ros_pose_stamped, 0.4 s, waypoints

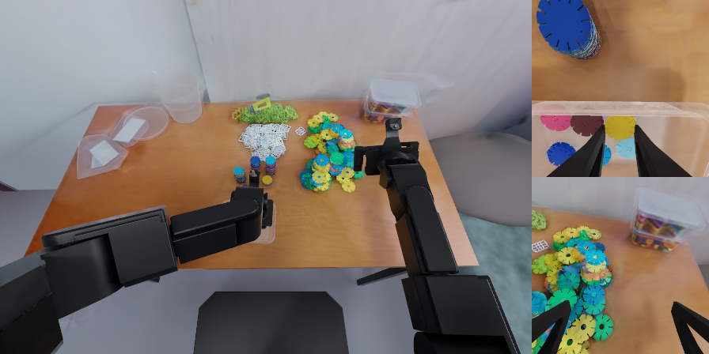R 605 -277 130, 85 -10 -52, -2 -99 17, 99. L 442 57 20, 11 0 -99, -6 -100 -1, 28. Base. Camera 219 25 641, 50 0 -87, 0 -100 0
right_pose: {position: {x: 0.6047, y: -0.2775, z: 0.1301}, orientation: {x: 0.872, y: 0.035, z: 0.483, w: 0.079}}
right_gripper: {position: 0.0994}
left_pose: {position: {x: 0.4420, y: 0.0572, z: 0.0195}, orientation: {x: -0.998, y: 0.031, z: -0.054, w: 0.002}}
left_gripper: {position: 0.0281}
base: {forward: 0.0000, left: 0.0000, turn_left: 0.000}

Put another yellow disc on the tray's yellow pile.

right_pose: {position: {x: 0.6047, y: -0.2775, z: 0.1303}, orientation: {x: 0.872, y: 0.035, z: 0.482, w: 0.078}}
left_pose: {position: {x: 0.4420, y: 0.0570, z: 0.0195}, orientation: {x: -0.998, y: 0.031, z: -0.054, w: 0.002}}
left_gripper: {position: 0.0394}
base: {forward: -0.0003, left: 0.0000, turn_left: 0.000}
